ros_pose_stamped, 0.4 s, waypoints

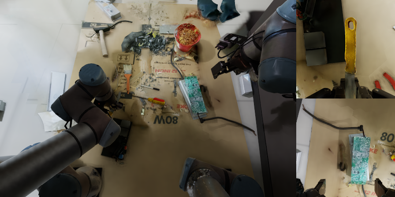R 420 -287 276, 15 2 -99, -17 98 -1, 87. L 349 197 75, -1 0 -100, 33 94 0, 18. Camera 100 14 779, 39 1 -92, 1 -100 0
right_pose: {position: {x: 0.4201, y: -0.2869, z: 0.2765}, orientation: {x: -0.088, y: 0.993, z: 0.001, w: 0.074}}
right_gripper: {position: 0.0873}
left_pose: {position: {x: 0.3490, y: 0.1970, z: 0.0752}, orientation: {x: -0.168, y: -0.986, z: 0.000, w: 0.003}}
left_gripper: {position: 0.0180}

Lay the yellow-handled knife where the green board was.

right_pose: {position: {x: 0.4203, y: -0.2869, z: 0.2764}, orientation: {x: -0.088, y: 0.993, z: 0.001, w: 0.074}}
right_gripper: {position: 0.0876}
left_pose: {position: {x: 0.3835, y: 0.1528, z: 0.0758}, orientation: {x: 0.043, y: -0.999, z: 0.000, w: 0.001}}
left_gripper: {position: 0.0004}
